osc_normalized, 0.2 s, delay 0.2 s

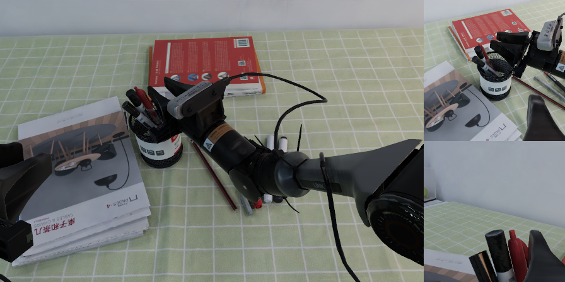R 463 138 144, 72 69 8, 69 -72 -2, 27. L 200 210 304, 83 -35 -43, -39 -92 0, 26. Camera 21 32 558, 62 3 -78, 2 -100 -3

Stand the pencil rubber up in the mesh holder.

[-0.069, -0.063, 0.056, 0.000, 0.000, 0.000, 0.46, 0.000, 0.000, 0.000, 0.000, 0.000, 0.000, 0.46]
